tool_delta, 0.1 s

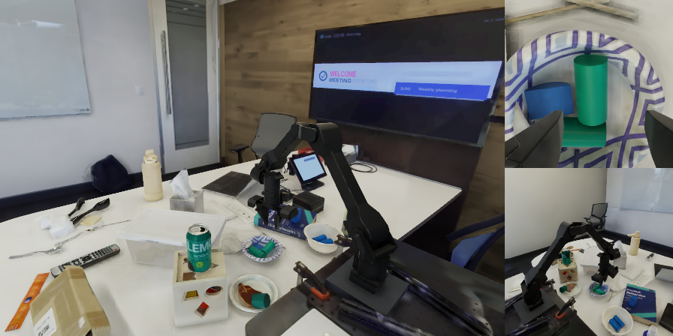R 90 518 863, 6 100 -2, 78 -5 -63, 41. Camera 636, 1 33 94, 100 -4 0

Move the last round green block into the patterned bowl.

R500501485500500499501
